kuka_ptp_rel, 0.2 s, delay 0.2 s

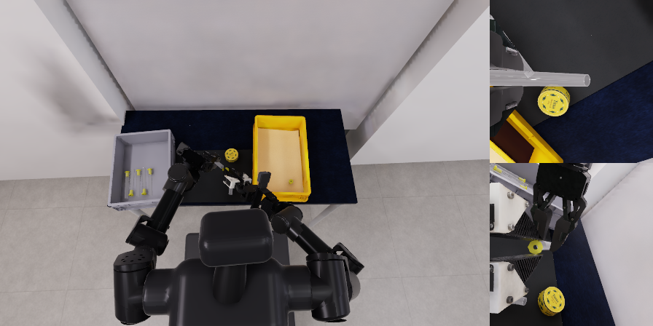R joints -3 -29 41 -102 -62 12 -14, 493 38 184, 70 57 -43, 31 -78 -54, 23. L joints -27 15 -29 -77 115 12 67, 548 91 155, 34 -26 -90, 75 -50 43, 18. Camera 21 -29 1385, 39 -1 -92, -1 -100 1

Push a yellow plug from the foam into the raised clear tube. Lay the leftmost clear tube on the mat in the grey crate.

R: PTP_REL {A1 -0.62, A2 0.54, A3 0.04, A4 1.03, A5 0.06, A6 0.13, A7 0.29}
R: GRIP(9.0)
L: GRIP(5.6)
